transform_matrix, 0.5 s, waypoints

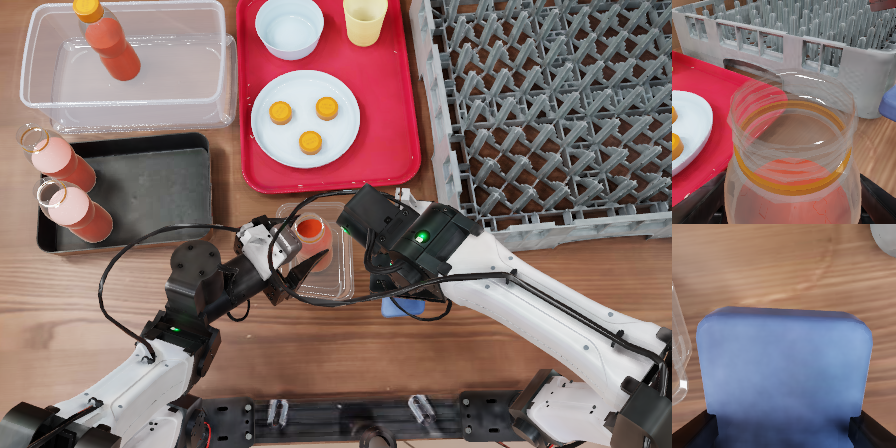R 190 -73 110, 10 -4 -99, -14 -99 3, 50. L 247 64 122, 56 -78 -27, -82 -58 -1, 59. Camera 24 31 890, 30 -1 -95, -3 -100 0
right matrix: 0.984 -0.143 0.104 0.190 -0.139 -0.989 -0.040 -0.073 0.109 0.025 -0.994 0.110; gripper: 0.050
left matrix: 0.149 -0.818 0.556 0.247 -0.230 -0.575 -0.785 0.064 0.962 -0.011 -0.274 0.122; gripper: 0.059

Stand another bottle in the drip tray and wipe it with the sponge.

right matrix: 0.995 -0.019 0.097 0.164 -0.018 -1.000 -0.014 -0.079 0.098 0.012 -0.995 0.086; gripper: 0.040
left matrix: 0.249 -0.803 0.541 0.237 -0.264 -0.594 -0.760 0.069 0.932 0.047 -0.360 0.095; gripper: 0.048
